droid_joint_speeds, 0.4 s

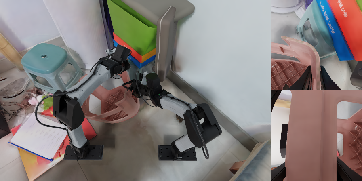R joints 29 86 46 15 -34 64, 322 26 305, 39 85 -35, 4 -40 -92, 55. L joints -32 102 96 -43 -18 -50, 436 56 362, 69 -6 -72, 29 -89 35, 15. Camera -146 -14 1014, 53 -1 -85, 0 -100 2

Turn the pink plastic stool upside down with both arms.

[-0.21, 0.83, -0.12, 1.35, -0.66, 0.48, 0.86, -0.11, 0.48, 0.31, -0.33, -0.49, -0.23, 1.00]
